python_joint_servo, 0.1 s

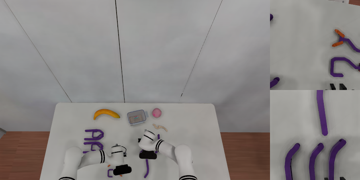R joints 72 103 -155 -52 -111 -56 61, 425 -102 51, 24 -1 -97, 4 100 0, 27. L joints -71 -106 155 70 120 66 -90, 333 61 46, 17 3 -98, -15 99 0, 15. Camera 67 -22 1351, 50 -1 -87, -1 -100 1
right.servo_j([1.254, 1.791, -2.698, -0.901, -1.939, -0.973, 1.068])
right.gripper.move(0.027)
left.servo_j([-1.236, -1.848, 2.703, 1.224, 2.096, 1.146, -1.571])
left.gripper.move(0.015)

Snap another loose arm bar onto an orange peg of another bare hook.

right.gripper.move(0.026)
left.servo_j([-1.244, -1.848, 2.700, 1.216, 2.080, 1.138, -1.541])
